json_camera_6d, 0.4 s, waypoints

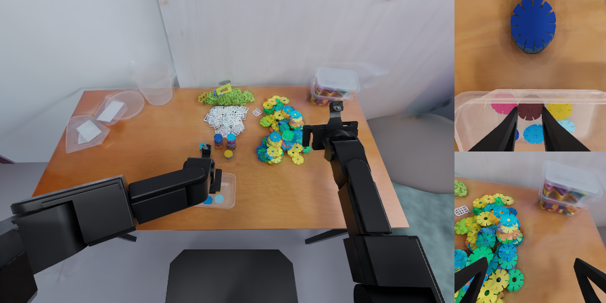R 300 -77 636, 10 -47 88, 99 -7 -15, 99. L -68 114 652, 0 41 91, 100 6 -3, 27. Base. Camera 641, 0 -50 -87
{"right": {"position": [0.300, -0.077, 0.636], "rotation": [-0.134, -0.879, -0.457, 0.986, -0.071, -0.152], "gripper": 0.099}, "left": {"position": [-0.068, 0.114, 0.652], "rotation": [0.063, -0.910, 0.411, 0.998, 0.058, -0.026], "gripper": 0.027}, "base": [0.000, 0.000, 0.000]}

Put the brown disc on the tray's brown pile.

{"right": {"position": [0.300, -0.077, 0.636], "rotation": [-0.133, -0.880, -0.457, 0.986, -0.071, -0.151], "gripper": 0.099}, "left": {"position": [-0.068, 0.114, 0.652], "rotation": [0.063, -0.910, 0.411, 0.998, 0.058, -0.026], "gripper": 0.040}, "base": [0.000, 0.000, 0.000]}
